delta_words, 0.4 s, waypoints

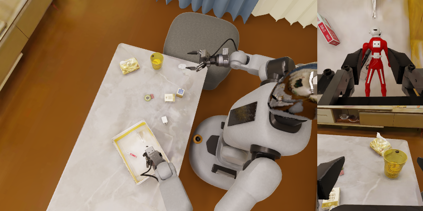R 179 1096 652, -95 28 15, 15 1 99, 98. L -43 1273 117, -29 87 40, 85 4 53, 38. Camera 1360, 1 95 31, 100 -1 0

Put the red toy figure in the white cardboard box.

R right 0 L left 5 down 24 near 9 tipnear 1 ccw 1 tipleft 1 close 38
